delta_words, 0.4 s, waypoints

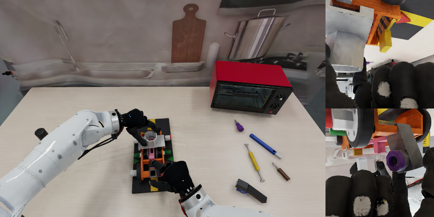R -46 598 251, -88 46 11, 8 38 -92, 35, tips -12 -131 195, -3 -180 191, -4 -127 90, 6 -125 86, 10 -127 69. L -64 584 390, 39 86 -32, 64 0 77, 44, tips -36 129 192, -29 182 186, -11 134 94, -1 132 79, 10 126 67. Camera 699, -1 73 68, 100 2 0

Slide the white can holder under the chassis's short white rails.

R down 1 tipaway 0 close 35t508493497i506509496m500500500l500500500 L right 1 down 1 near 1 ccw 1 close 44t500500500i500500500m500500500
